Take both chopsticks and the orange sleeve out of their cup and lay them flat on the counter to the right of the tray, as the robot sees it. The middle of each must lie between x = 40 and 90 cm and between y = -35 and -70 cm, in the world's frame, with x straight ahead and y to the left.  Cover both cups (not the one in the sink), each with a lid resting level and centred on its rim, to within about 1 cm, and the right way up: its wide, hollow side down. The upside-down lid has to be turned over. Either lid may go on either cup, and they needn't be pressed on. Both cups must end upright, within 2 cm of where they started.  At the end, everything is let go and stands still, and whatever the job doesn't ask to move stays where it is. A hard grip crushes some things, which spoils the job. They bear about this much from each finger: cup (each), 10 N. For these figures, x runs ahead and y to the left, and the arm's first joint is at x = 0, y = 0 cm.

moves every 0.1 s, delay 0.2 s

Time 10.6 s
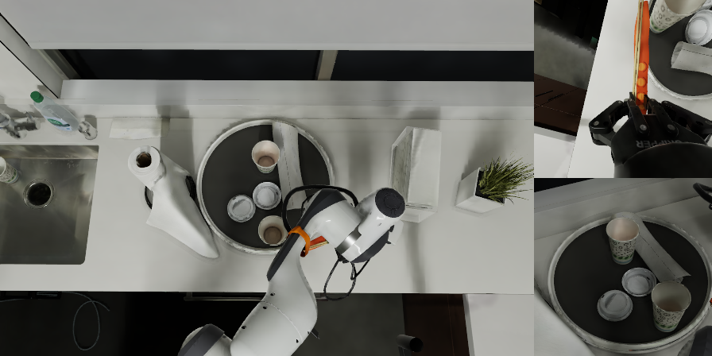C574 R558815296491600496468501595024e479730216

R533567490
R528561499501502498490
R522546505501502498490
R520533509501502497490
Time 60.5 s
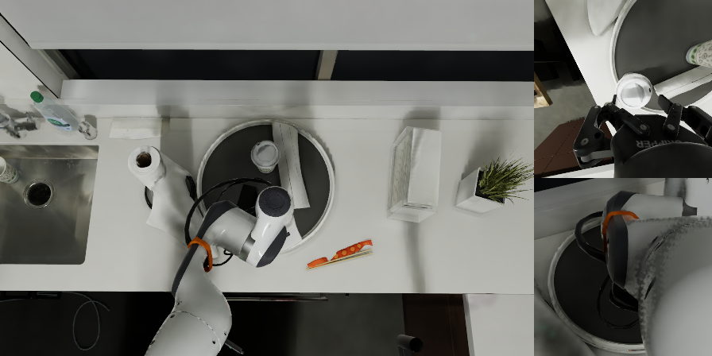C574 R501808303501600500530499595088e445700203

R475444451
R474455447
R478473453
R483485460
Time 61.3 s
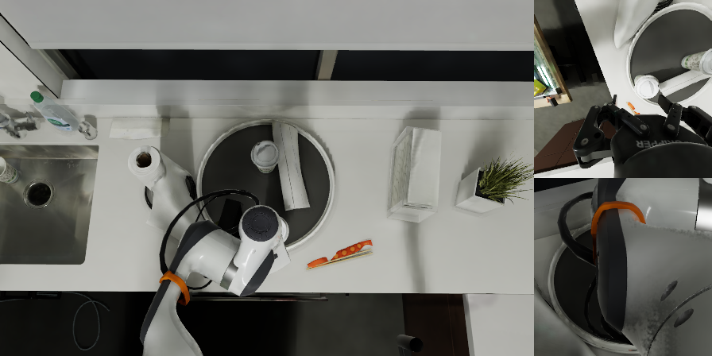C574 R492787288498600502530499596088e438693184

R500498489498500498500
R501497490498500498500
R500497491
R499497493
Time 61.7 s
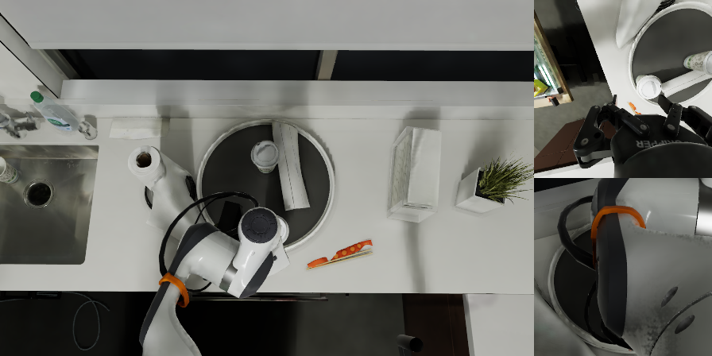C574 R492788287499600501529499596088e437693183

R499498495
R499499498
hold
hold
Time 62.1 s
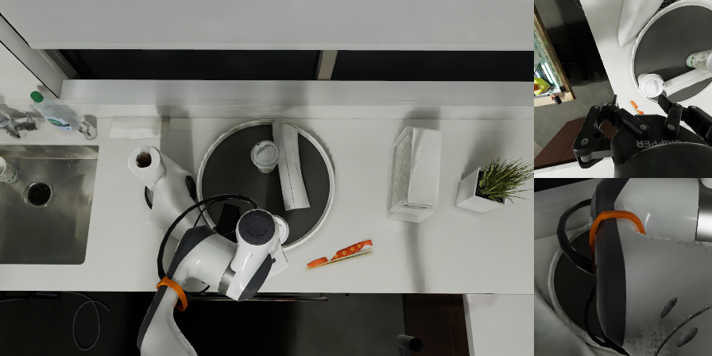C574 R492787285500600500530500596088e437692182

hold
hold
hold
hold
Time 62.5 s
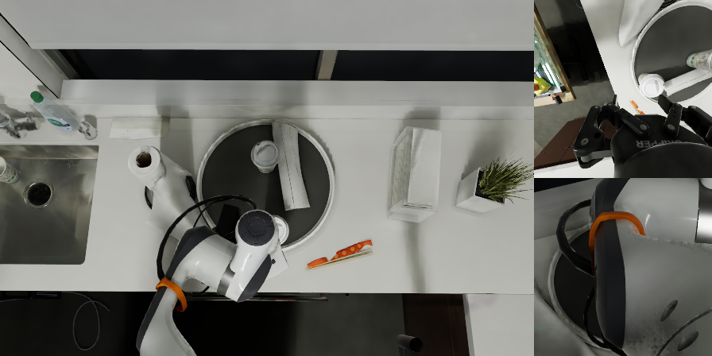C574 R492787285500600500530500596088e437692182

hold
hold
hold
hold
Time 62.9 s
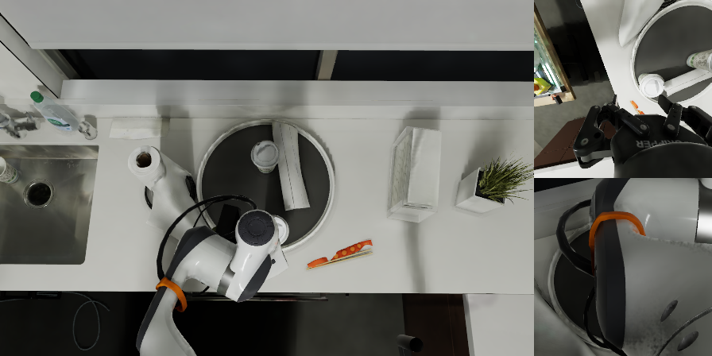C574 R492787285500600500530500596088e437692182

hold
hold
hold
hold
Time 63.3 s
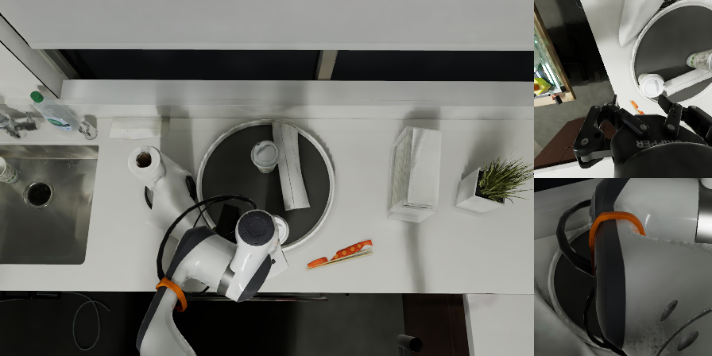C574 R492787285500600500530500596088e437692182

done
